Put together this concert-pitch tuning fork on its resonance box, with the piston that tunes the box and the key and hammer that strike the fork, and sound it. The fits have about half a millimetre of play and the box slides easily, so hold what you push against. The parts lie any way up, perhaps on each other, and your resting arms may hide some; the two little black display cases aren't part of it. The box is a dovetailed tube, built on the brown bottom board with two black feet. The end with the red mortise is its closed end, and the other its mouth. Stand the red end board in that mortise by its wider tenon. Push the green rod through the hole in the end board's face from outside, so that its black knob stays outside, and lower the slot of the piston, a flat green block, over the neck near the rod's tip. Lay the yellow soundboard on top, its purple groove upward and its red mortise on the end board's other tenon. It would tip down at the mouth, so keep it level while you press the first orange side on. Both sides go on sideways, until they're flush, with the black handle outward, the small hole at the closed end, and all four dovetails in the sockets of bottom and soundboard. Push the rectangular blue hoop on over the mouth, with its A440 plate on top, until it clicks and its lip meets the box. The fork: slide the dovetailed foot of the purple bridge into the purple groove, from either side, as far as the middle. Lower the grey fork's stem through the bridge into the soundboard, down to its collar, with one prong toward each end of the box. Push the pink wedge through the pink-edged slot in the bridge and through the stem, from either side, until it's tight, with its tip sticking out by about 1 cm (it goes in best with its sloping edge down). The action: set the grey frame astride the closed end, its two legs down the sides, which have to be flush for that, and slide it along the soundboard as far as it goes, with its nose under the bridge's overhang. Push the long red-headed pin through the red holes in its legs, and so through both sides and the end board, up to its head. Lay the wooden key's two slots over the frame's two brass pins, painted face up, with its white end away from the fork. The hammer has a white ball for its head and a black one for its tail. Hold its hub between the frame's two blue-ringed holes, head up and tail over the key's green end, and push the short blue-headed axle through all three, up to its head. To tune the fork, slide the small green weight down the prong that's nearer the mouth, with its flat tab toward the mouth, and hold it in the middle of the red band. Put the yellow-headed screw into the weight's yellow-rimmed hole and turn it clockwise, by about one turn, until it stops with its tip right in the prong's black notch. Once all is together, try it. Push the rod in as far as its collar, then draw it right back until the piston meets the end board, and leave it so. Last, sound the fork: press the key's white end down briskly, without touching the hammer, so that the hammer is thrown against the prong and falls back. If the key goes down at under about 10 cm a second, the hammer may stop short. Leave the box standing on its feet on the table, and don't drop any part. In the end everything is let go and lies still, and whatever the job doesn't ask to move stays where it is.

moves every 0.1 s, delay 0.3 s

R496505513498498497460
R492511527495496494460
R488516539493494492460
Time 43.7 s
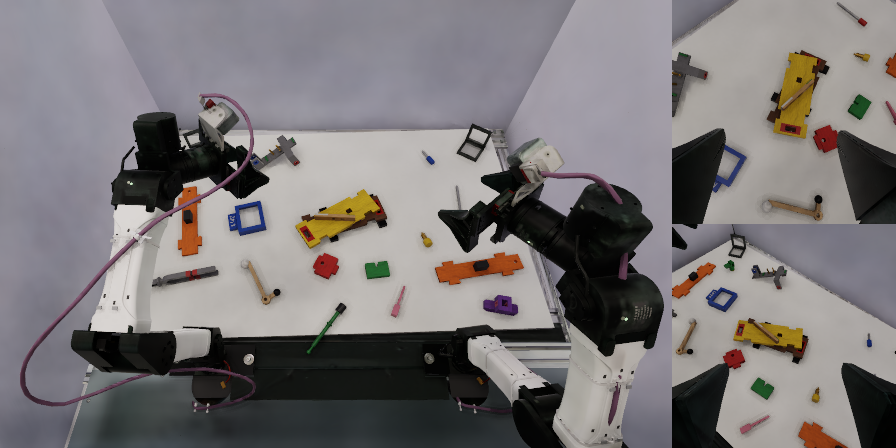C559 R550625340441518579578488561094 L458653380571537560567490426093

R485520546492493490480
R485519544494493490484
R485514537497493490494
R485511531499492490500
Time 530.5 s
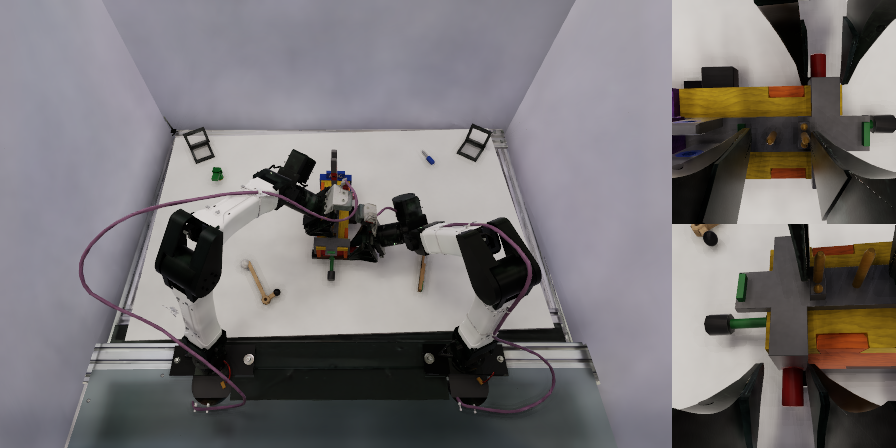C559 R507729367407536501504507600036 L499716379574567497493503400051

R520484502 L502496496497501499500
R522478500 L502497497
R523471496 L496489499
R525469492501497501500 L491481502
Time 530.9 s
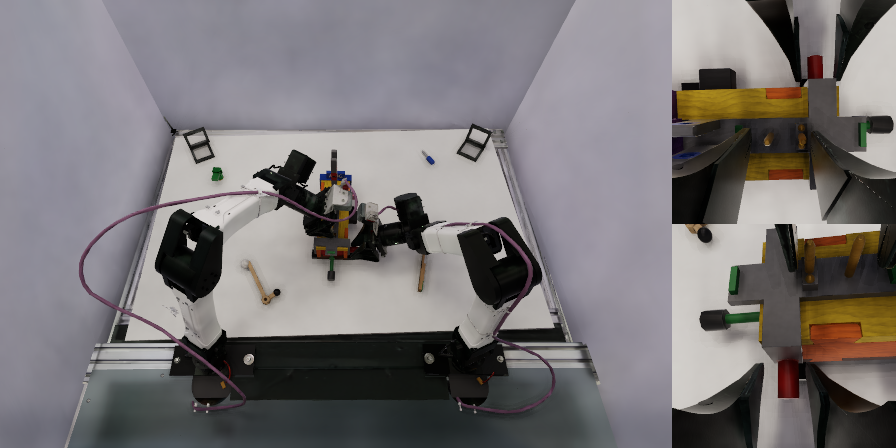C559 R509729368407538503507509599036 L500716378575566495492502400051

R523477487496502498500 L486473504
R520485484492506496500 L482467505
R516493480488510493500 L476467504501496500500
R518500481485515490500 L473468501500493501500
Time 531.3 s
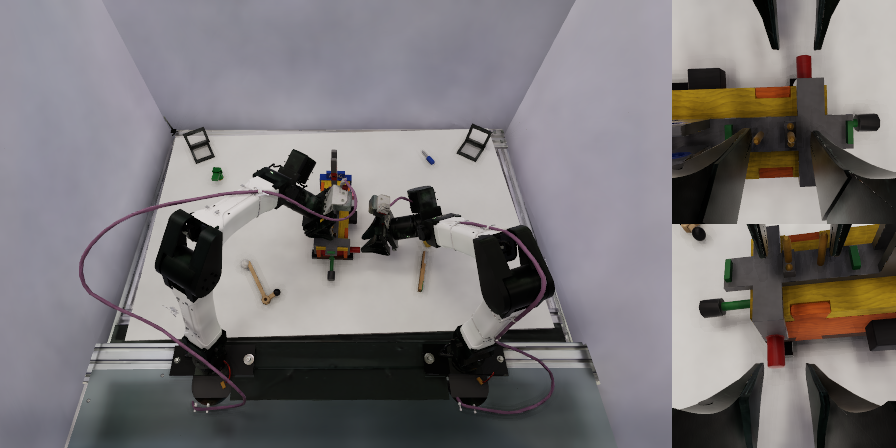C559 R517722371408539508511507599036 L499714376574566491491498400051

R520507481482519489500 L473476495496487503500
R521511479480521488500 L475482493494483505500
R521512479479521488500 L476491492491478507500
R521512480479521487500 L473502491489475510500
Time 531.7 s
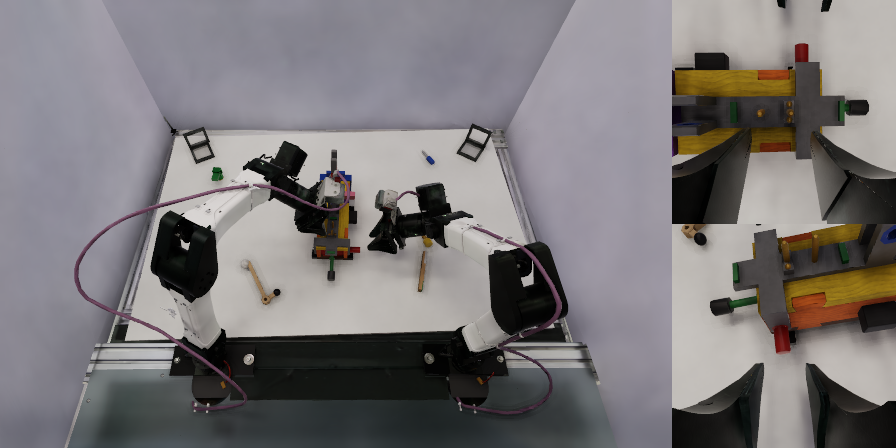C559 R520718369411544513520511597036 L494709376574567492494495400051

R521512480480522487500 L470509491487473511500
R521512479480522487500 L470510494488472512500
R520511478481521487500 L470508495489472511500
R521511478481521487500 L471507496489472511500
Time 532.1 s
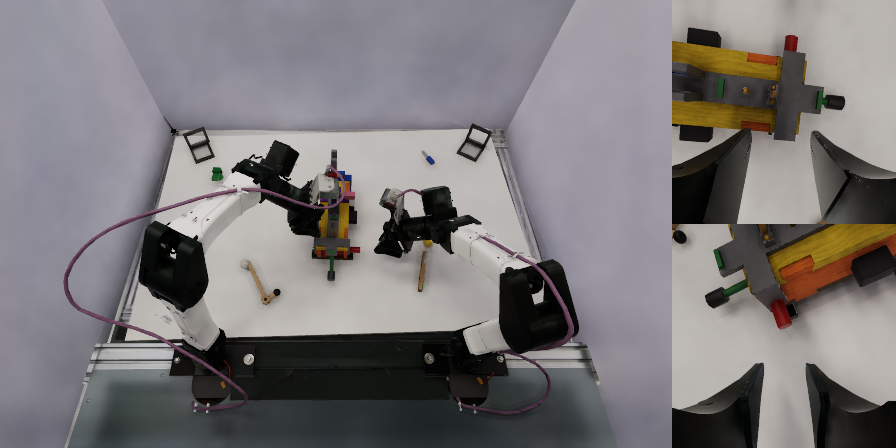C559 R526718367419555523540522589036 L490706372572569496509485401051

R521511478481521487500 L471507496489472511500
R521509479481521487500 L471507496489472512500
R520507481482521487500 L470508494489471512500
R520503483483521487500 L469508492489471513500
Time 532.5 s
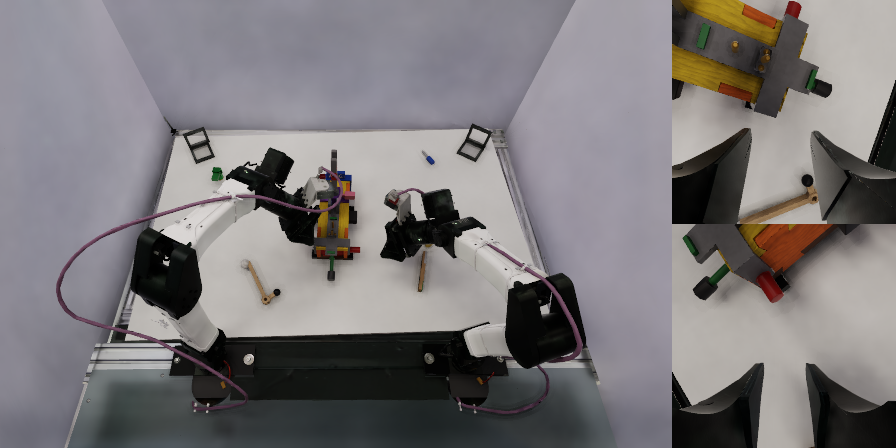C559 R531720363431567529559529575036 L484709369566575500531473409051

R519501485485521487500 L468508492489471512500
R520500484485521487500 L468508492488472512500
R520500483485521487500 L468509492488472512500
R520500483485522487500 L468510491488472513500
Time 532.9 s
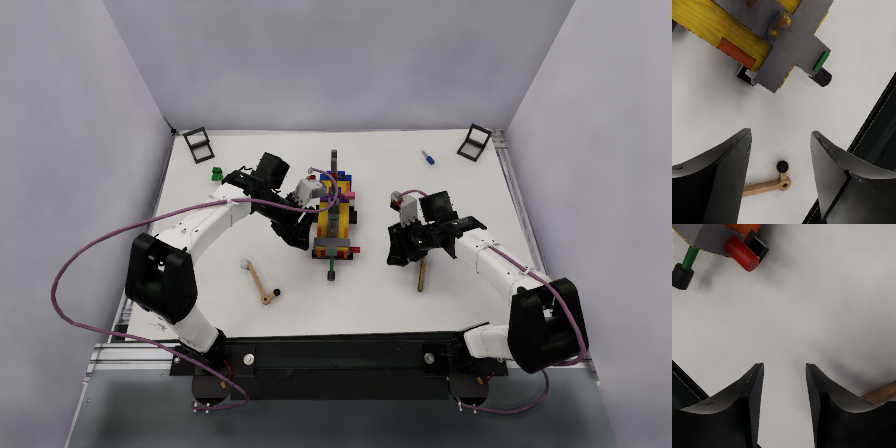C559 R536723359445579528576532557036 L479711366559581504552466422051

R520500483485522486500 L469510490488472513500
R521501482484521486500 L469509489488472513500
R522502482483521486500 L468509489488472513500
R523504481483521486500 L468510489488472514500
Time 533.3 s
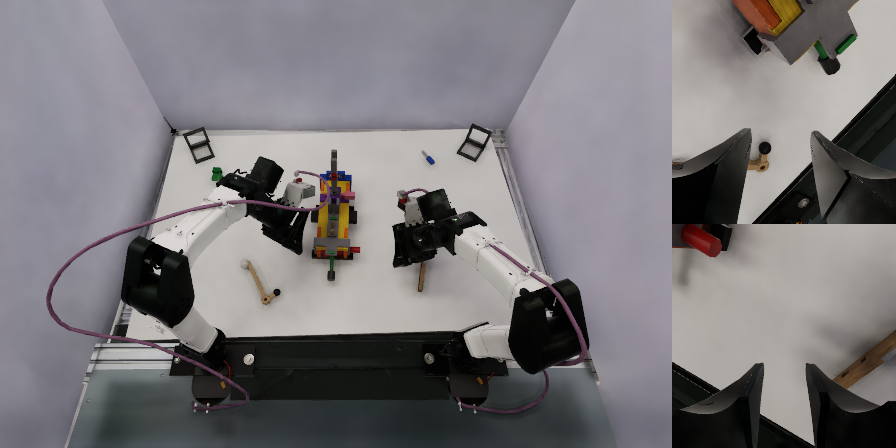C559 R540723356460587527588530536036 L473714363550586505571462441051

R523504480483521485500 L468510488488473514500
R523503480483522485500 L468510488488473514500
R523502480483522485500 L468510487488473514500
R523502480483521485500 L467509487488473514500
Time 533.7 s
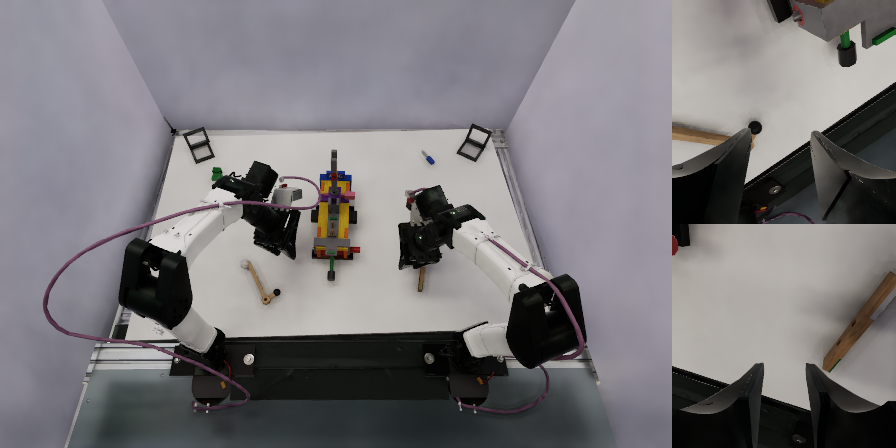C559 R545723353474594521596524515036 L468716360542591503585462463051

R524502479483521484500 L468509486488473514500
R525501479483521484500 L468509486488473514500
R521500482487516487500 L468509485487474514500
R517499485491511491500 L468509484487474514500
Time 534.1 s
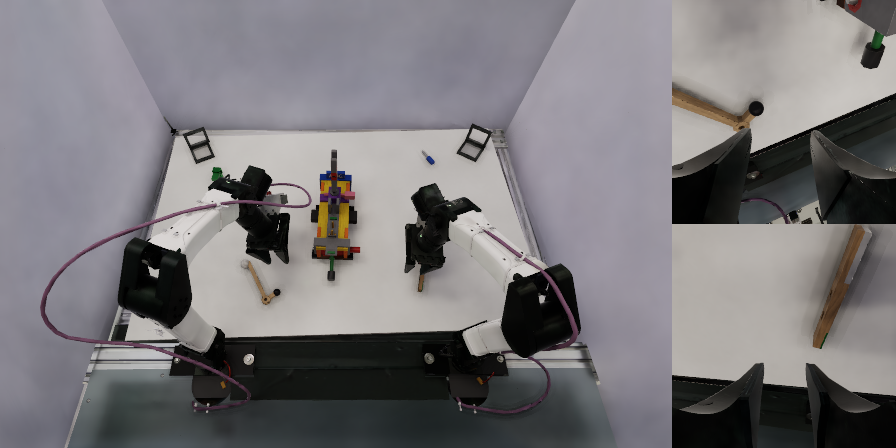C559 R549724350487598511599514494036 L462719356533594498594467488051

R513498488494506494500 L469509484487475514500
R510498490496503495500 L471509484488478514500
R509498492497502496500 L474508485490481513500
R509498492497502496500 L478507488493487511500
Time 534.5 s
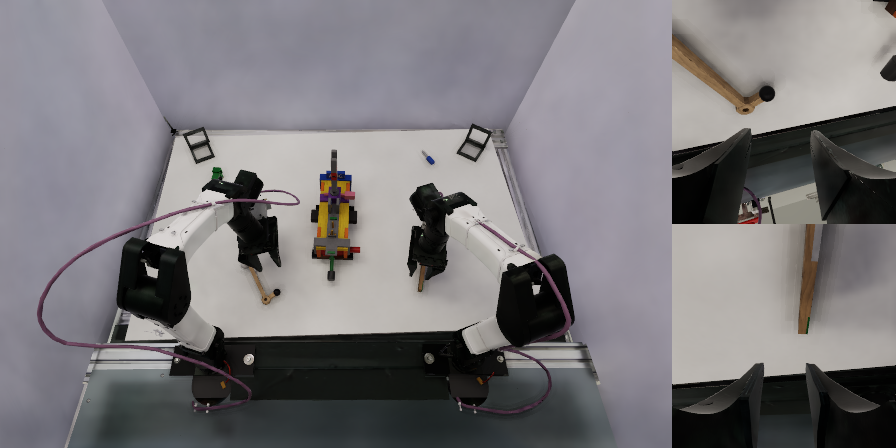C559 R552724348496600503598504479036 L456721354527596493596474514051

R508498493497501496500 L480507489493488510500
R506498495498501497500 L480506490493489510500
R503498498 L479507489493489510500
L478508488492488511500
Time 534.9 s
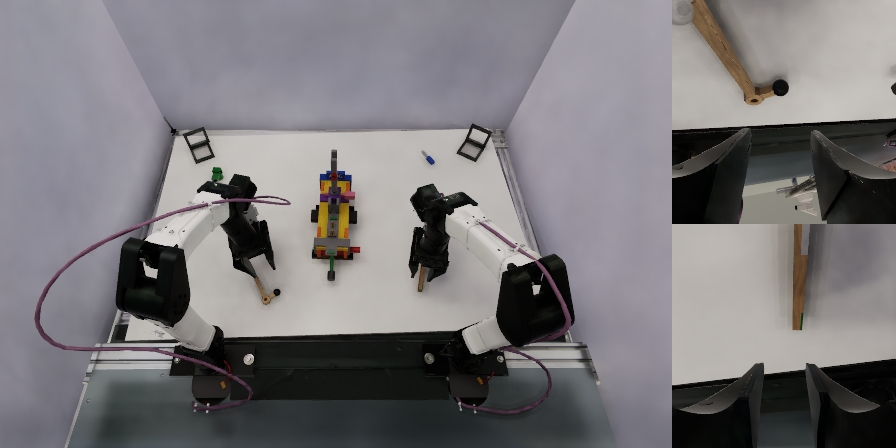C559 R553724346498600501597502477036 L453722351523597489594481530051

L478508487492489511500
L481507489494492510500
L483506491495494508500
L485506492496496508500
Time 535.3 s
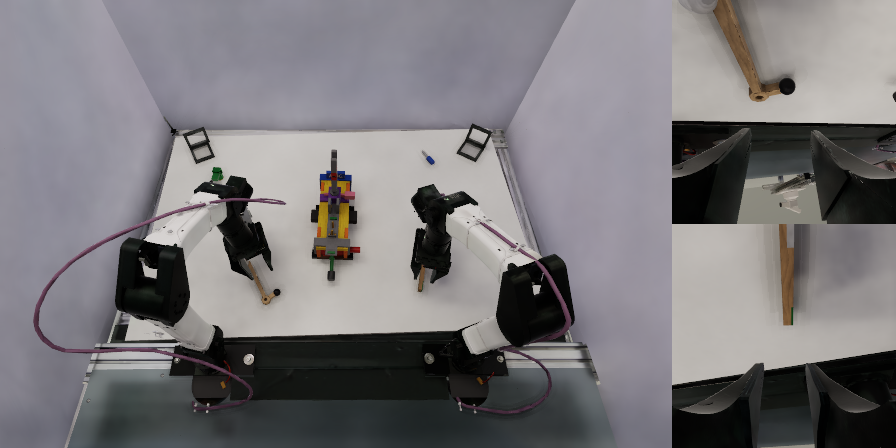C559 R555724345501600499597499477036 L451723350521597487591485539051

L486505492496497507500
L486505492497498507500
L486505492497498507500
L487505493497498506500
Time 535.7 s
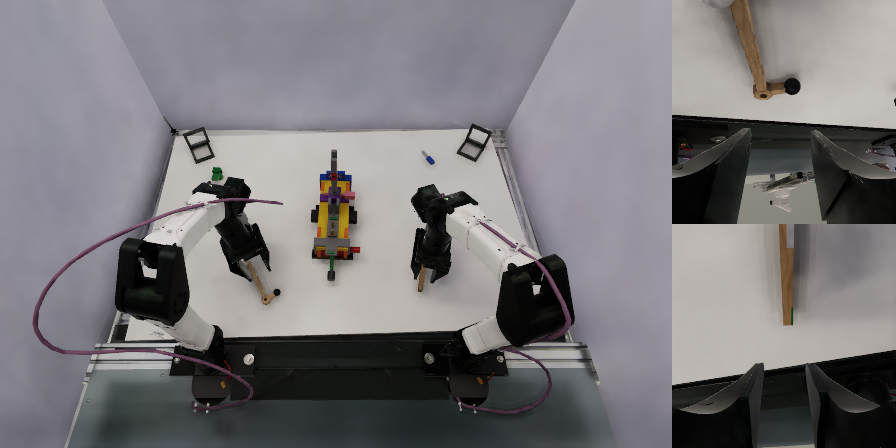C559 R555724345501600499597499477036 L450723349520597485589488543051

L491503496498499505500
L495501499500500503500
hold
hold
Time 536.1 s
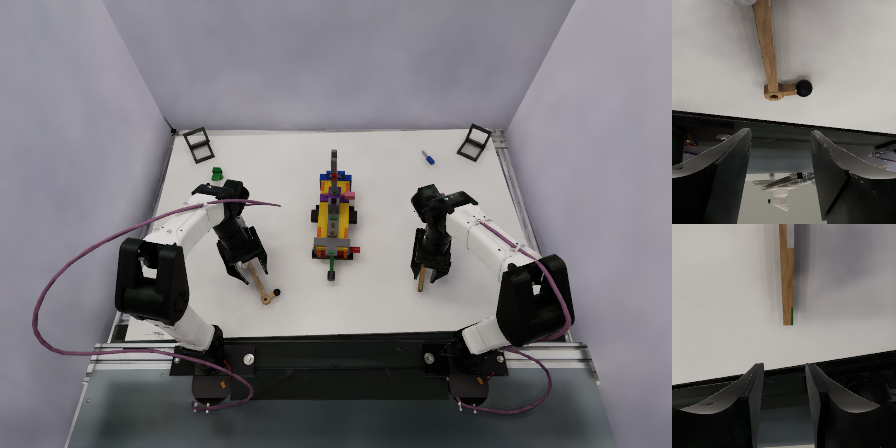C559 R555724345501600499597499477036 L447724348517597483589492545051

hold
hold
hold
hold
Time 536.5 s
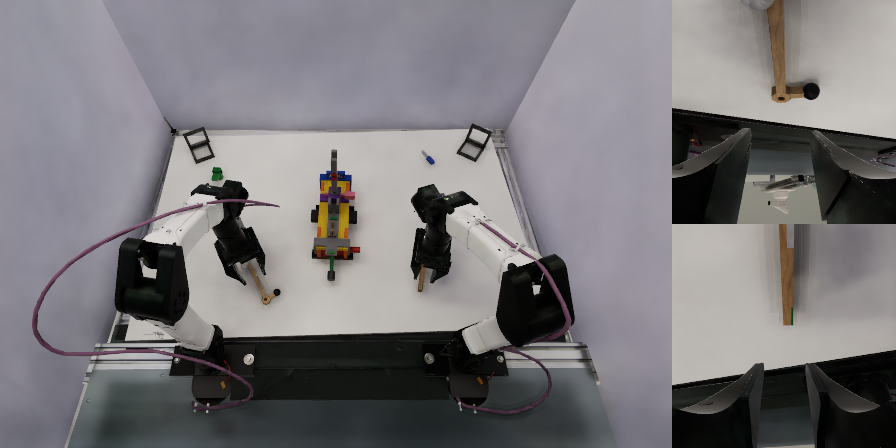C559 R555724345501600499597499477036 L446725348514597483589495545051

hold
R500512500 L503512499500500499483
R501523500 L504522497500500499483
R502524499 L504523498500500499487
R503529496 L505523502
R503528497 L506521506503500499500
R502528496 L507523505
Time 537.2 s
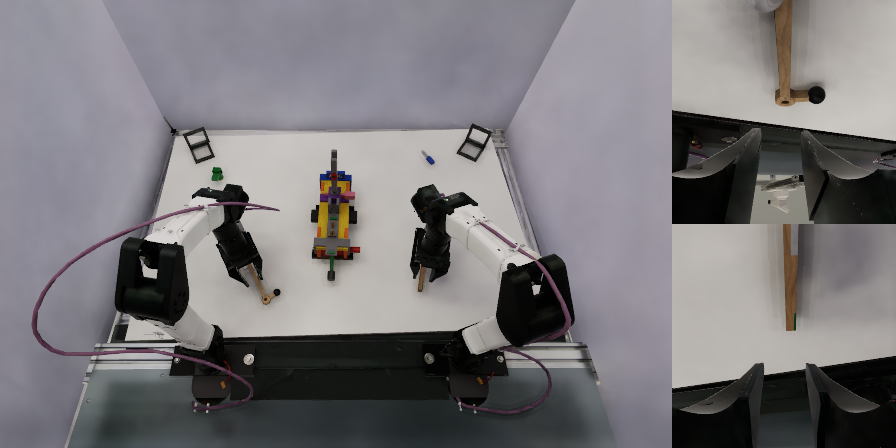C559 R555725346500600501597500476036 L445728345514597481589496545034

R503526496 L507521504
R502520495 L506516506
R502518495 L505513506
R503518494 L505512505
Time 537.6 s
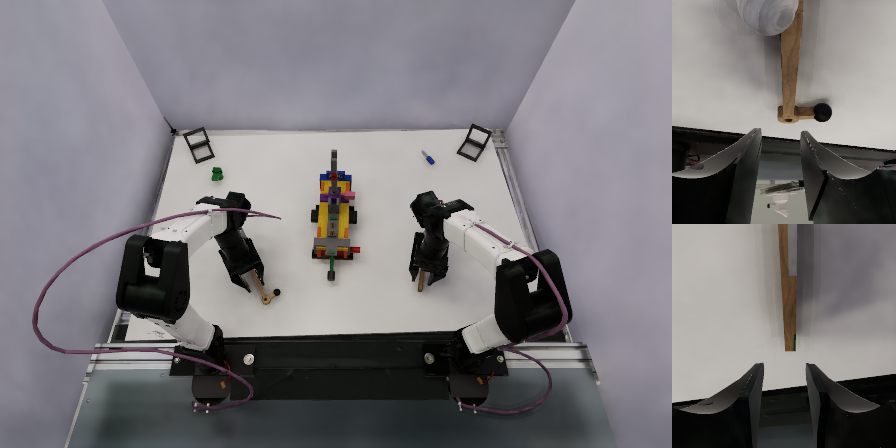C559 R555731347500600501597500476036 L446733345514597482589496546034

R503517493497498500500 L505512504
R503518492497498500500 L505512503
R503518492497499500500 L505512503
R502517491497498500500 L504511502
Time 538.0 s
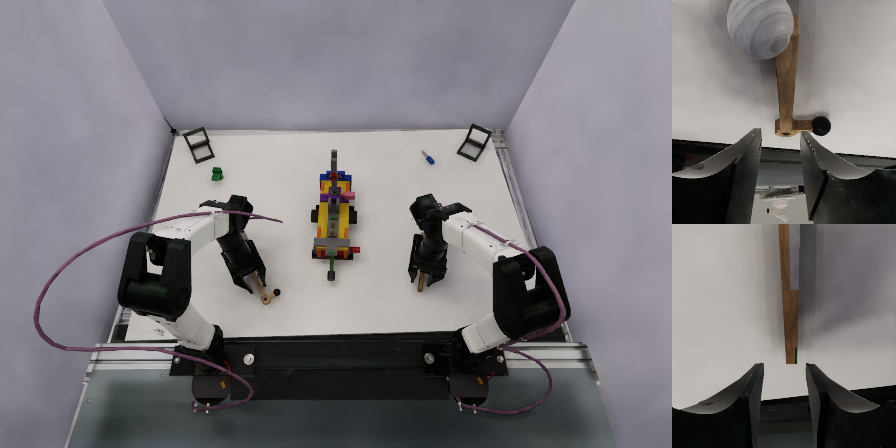C559 R555734347500600502597501475036 L446737345514597483589495546034

R502515491496498499500 L504509502
R502511491496498499500 L504507503
R502510491496498499500 L504505503
R502509490496498499500 L504504503
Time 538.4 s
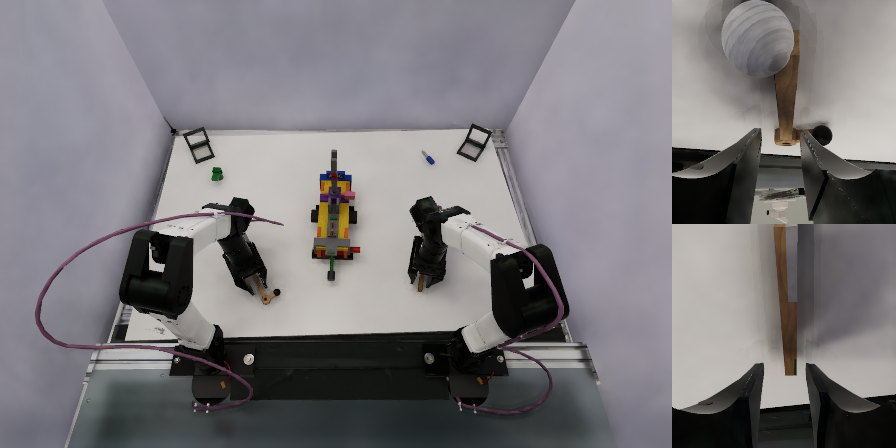C559 R555737347500600502597501475036 L446739345514598483589495546034

R502508490496498499500 L504504502
R502507491497498499500 L504504502
R502505493 L503503502
R501502496 L502502501
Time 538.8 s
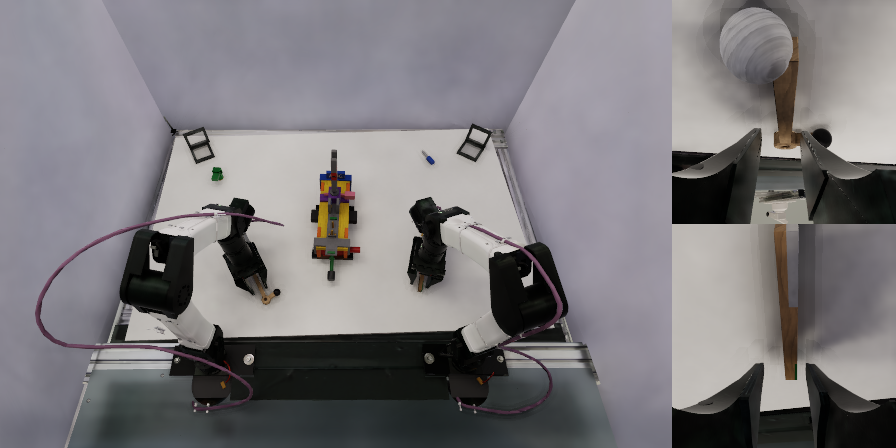C559 R555738347500600502597501475036 L447739345514598483589495546034

L502500501
hold
hold
hold
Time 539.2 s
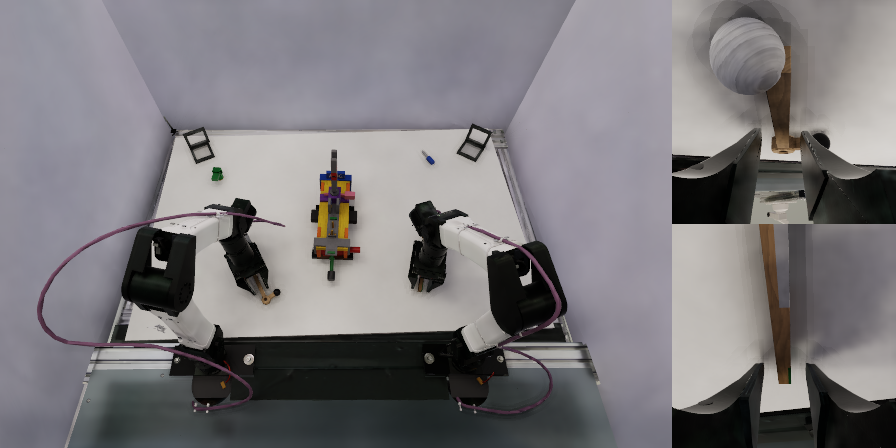C559 R556740345501600499597499476036 L447741346514598483589495545034

hold
hold
R499499500500500501465 L500500500500500500465
R499499500500500501465 L500500500500500500465
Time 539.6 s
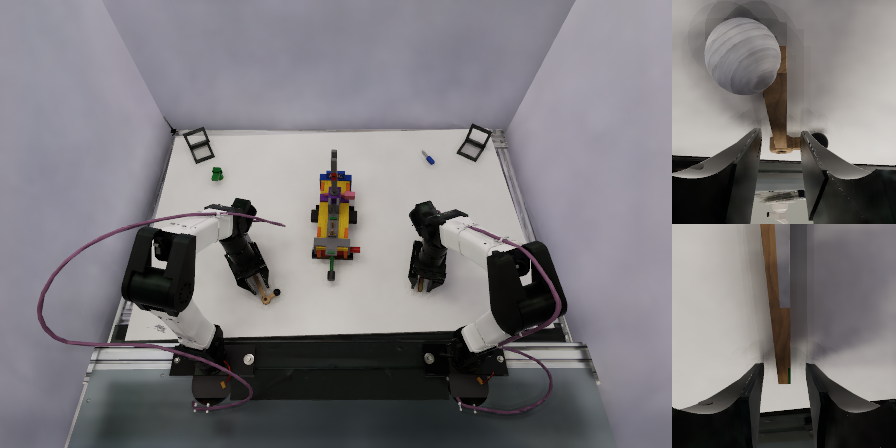C559 R556740345501600500597499476036 L447740346515598483589494546034

R499499500500500501477 L500500500500500500477
R499499500500500500492 L500500500500500500491
R499500500500500500492 L500500500500500500490
R499499500500500500492 L500500500500500500490
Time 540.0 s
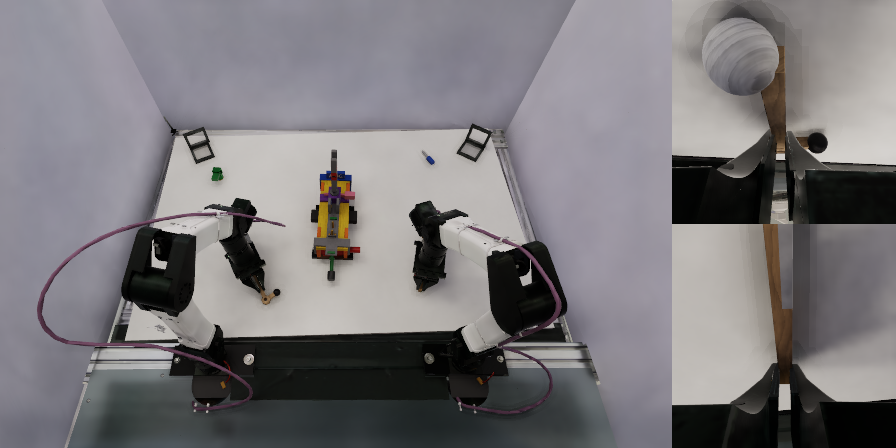C559 R556740345500600500597500477010 L448740346515597483589494546010

R500491501 L500491500
R500482501 L500482500
R500473500 L500474499
R499466502 L500466501
R499473501 L501469504
R500483499 L500477504
R501491496 L500485502
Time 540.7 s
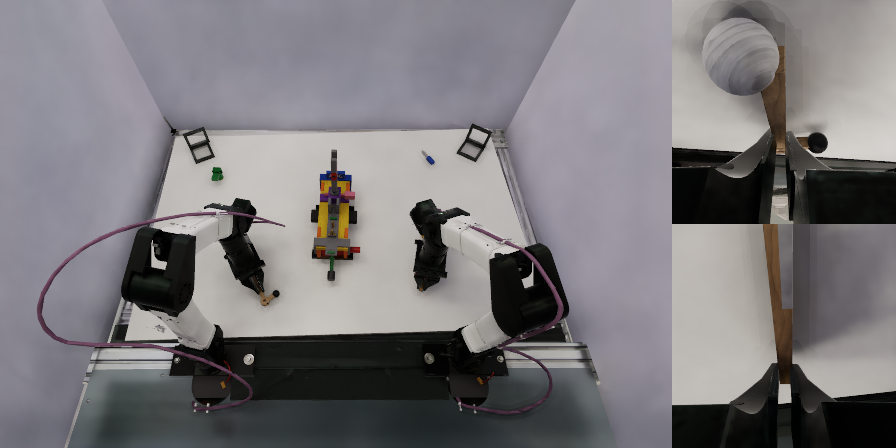C559 R556737345500600500597500477010 L447739344514597481589496546010

R501494497 L500489501
R500494500 L500490503
R500494501 L500490505
R499494502 L501491505
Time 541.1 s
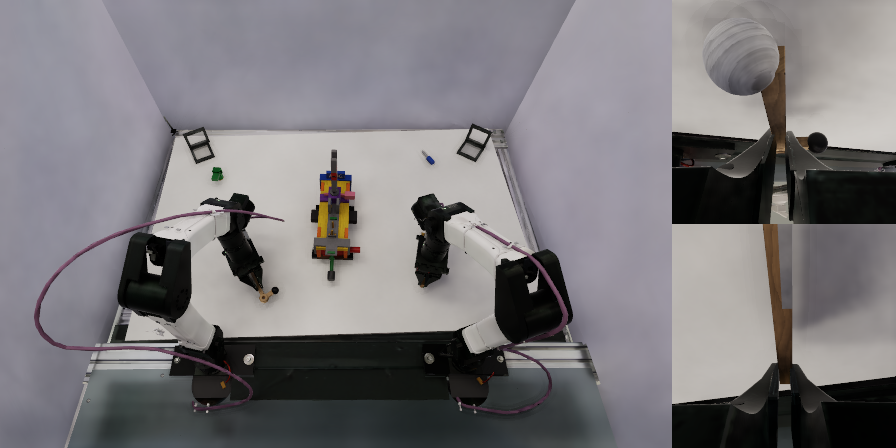C559 R556732345500600500597500477010 L447734344514597481589496546010

R499496502 L501493504
L500496502
hold
hold
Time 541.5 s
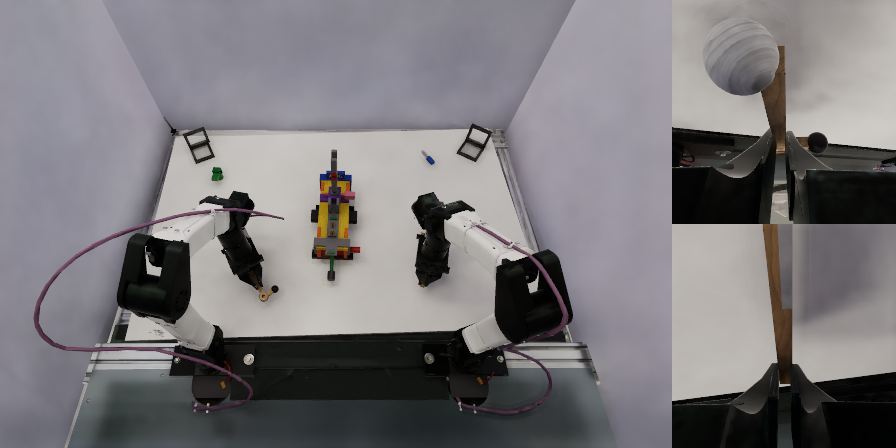C559 R556731346500600500597500477010 L447732345515597483589495546010

hold
hold
R496500502503494505492 L504497506505506498490
R492500504506488509492 L508493512511511495490
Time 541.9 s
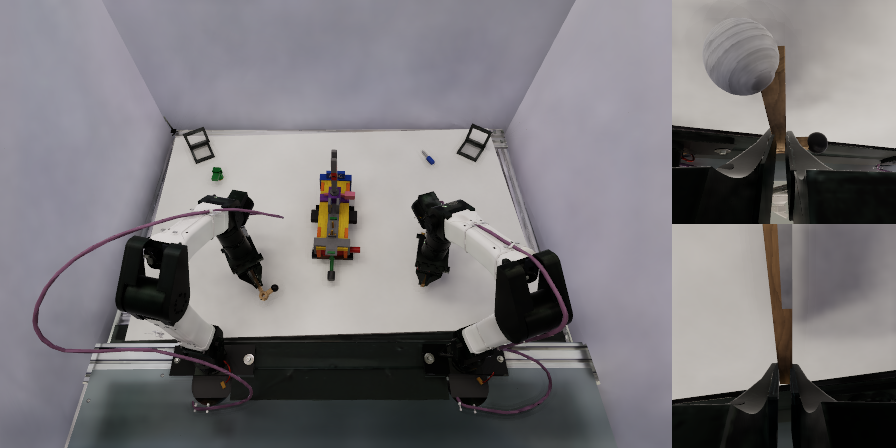C559 R556731346500600499597499477010 L447731345515597483589494546010

R489500506509483513492 L511489518516516493490
R487500508512480514492 L513486523520519491490
R488503507513478514492 L514485525522521490490
R488503508514477514492 L515486526522521490490
R488503510515477514492 L516486526522522489490
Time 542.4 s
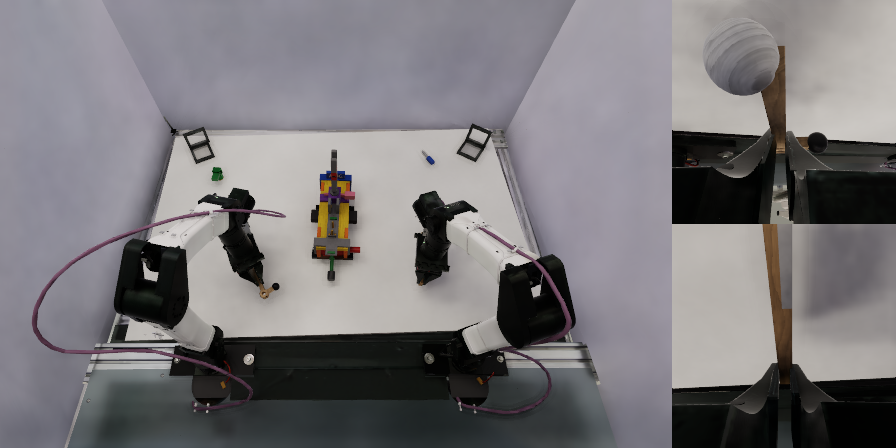C559 R553729346492600504599509488010 L449729348517598490592487536010

R487501512516477514492 L516486527523522489490
R487500513517477513492 L516485528523522489490
R487500513518477512492 L517484529524523489490
R487499513519477512492 L518483529524523489490
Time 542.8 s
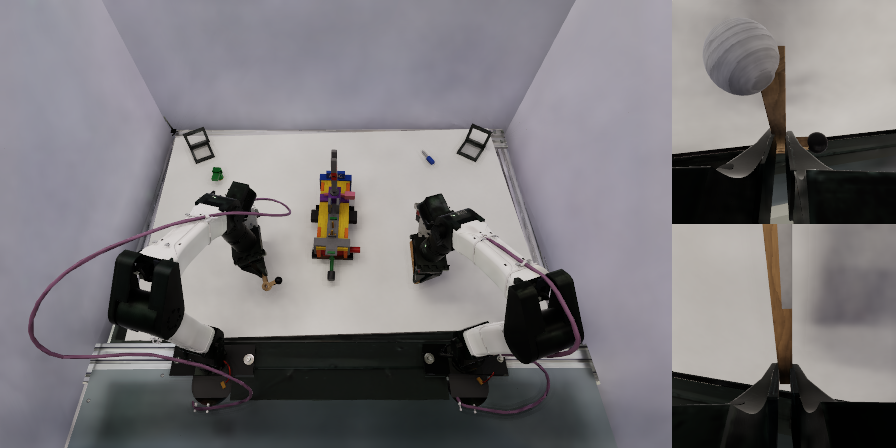C559 R550729348478597513597521510010 L453725352525597502596475516010

R487498513519477511492 L519482530525523489490
R487497514520477511492 L519481530526523489490
R486495514521477510492 L519480531526523489490
R487495514522477510492 L520479531527523488490
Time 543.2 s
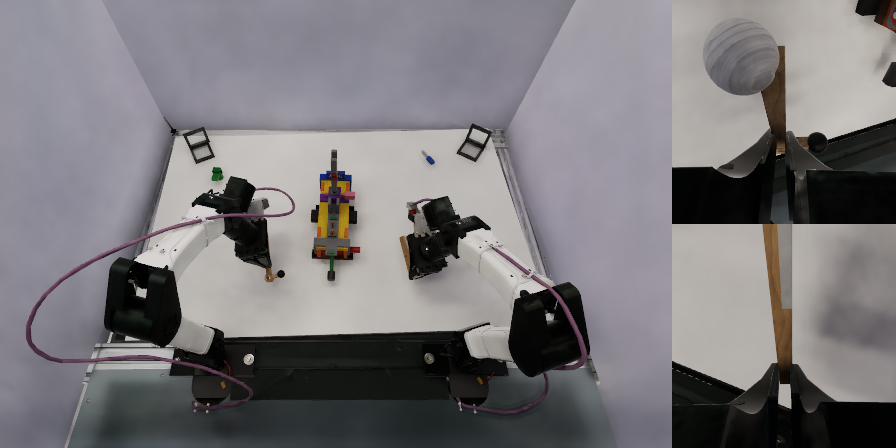C559 R548728349467592520592526529010 L456722357533594511594467496010

R486493514523477510492 L520478532527523488490
R487493514523478509492 L520478532527523488490
R486492514524478509492 L520476532527524488490
R486491515524478508492 L520475532528524488490
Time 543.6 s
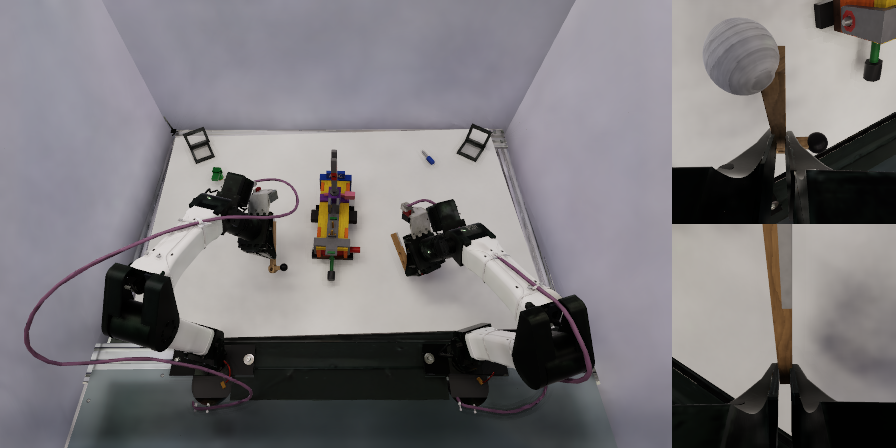C559 R545726351456586527582526551010 L459718361544588519588462473010

R485490515525479508492 L520475532528523487490
R485489517526479508492 L519476532528523487490
R484489518526479508492 L518476533528522487490
R483488521527479507492 L517475534528522487490
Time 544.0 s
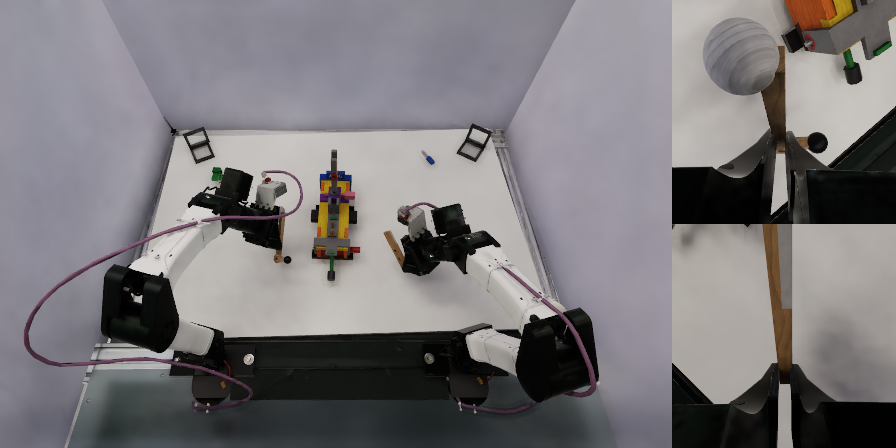C559 R542723354445577532569520570010 L464714366556579524577461449010

R481487523527480507492 L517475534527522487490
R480488525528480506492 L517477533527522487490
R479488526528480506491 L517478531527523488490
R477489527528480506492 L516478530527523488490
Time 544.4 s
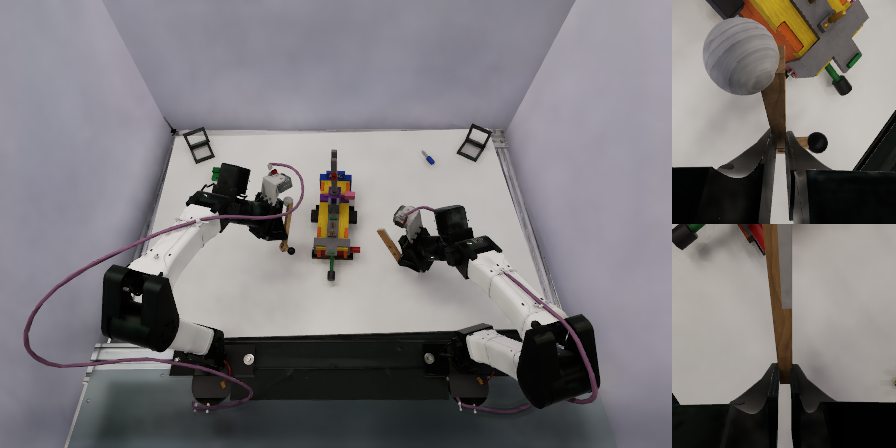C559 R539720357436568536555507583010 L468709371568568526561466429010

R476489527528480505492 L516477530527523487490
R474488527529480505492 L516476530527523487490
R473486527530481505492 L515477528527523487490
R472485526530481506492 L516477527527523487490
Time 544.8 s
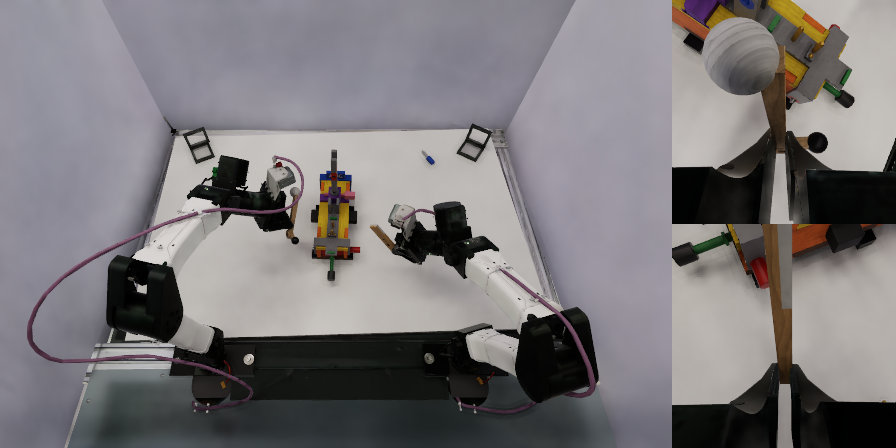C559 R534717364428558539541490591010 L473704377579558523543475413010

R471485524531481506492 L515477526527523487490
R471485521531481506492 L514477525526522486490
R471485519531481505492 L513478524526522486490
R471483517531481505492 L512479521525522486490
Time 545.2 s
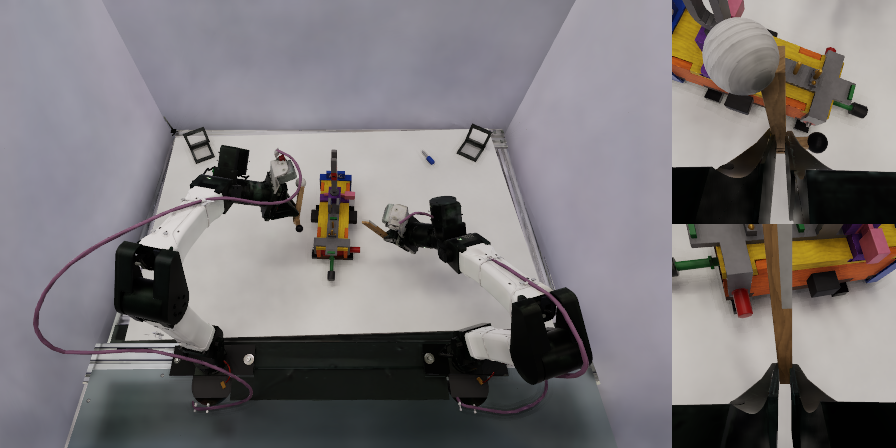C559 R529715372421548539528470591010 L477699383587546516524489403010

R471483515532481505492 L512480520524522487490
R472481513532482505492 L508486513518517489490
R472479512533482506492 L504491506511511492490
R473479510533483506492 L500497500506506494490
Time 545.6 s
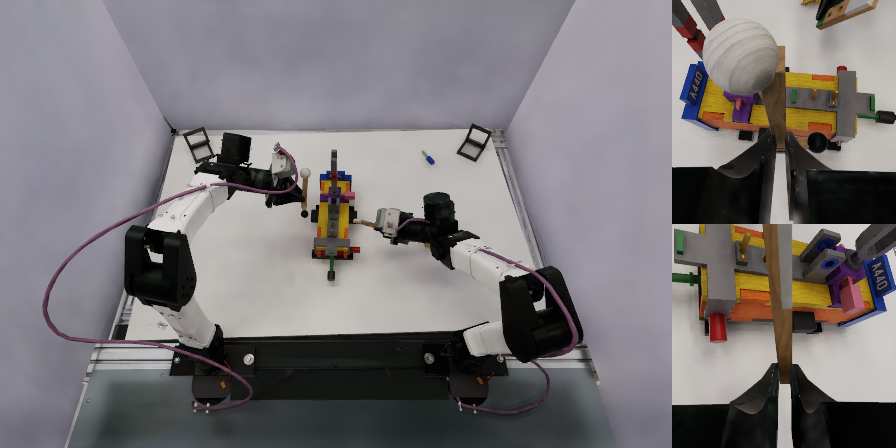C559 R523713377415538537515451586010 L481694389593535507504509400010

R473479508533483506492 L499498500503504495490
R474478505534484506492 L499497502503503495490
R474477503534484506491 L498498503502502495490
R476477501535484506491 L498498503502502496490
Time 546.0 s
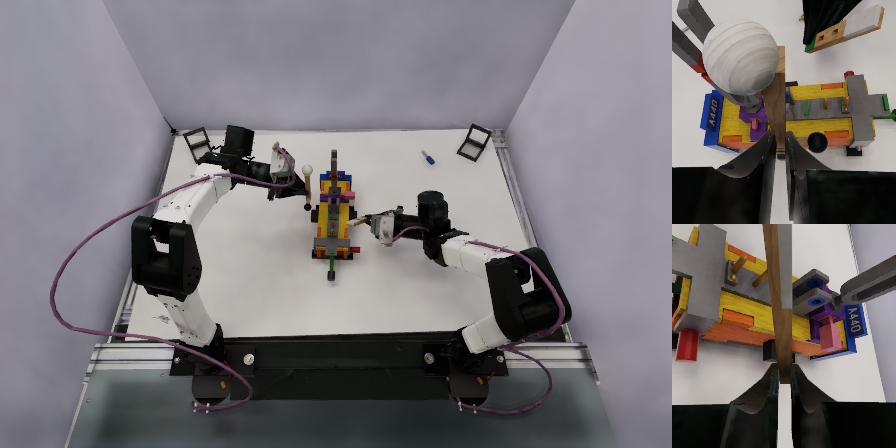C559 R516712382409527532504430572010 L483692391595531501495519402010

R477478499534485506492 L499500503501501497490
R478478497534485506492 L501501503
R478478495535486507492 L501500502
R479478493535486507492
